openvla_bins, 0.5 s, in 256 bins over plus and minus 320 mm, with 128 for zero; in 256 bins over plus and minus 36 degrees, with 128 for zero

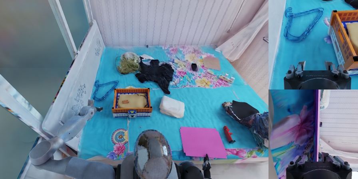R 625 579 1137, 33 -63 70, 1 -74 -67, 32. L -333 178 1252, 5 4 100, 100 5 -5, 53. Camera 1236, 0 -67 -74

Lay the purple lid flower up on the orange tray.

128 120 120 128 128 128 68 128 128 128 128 128 128 133
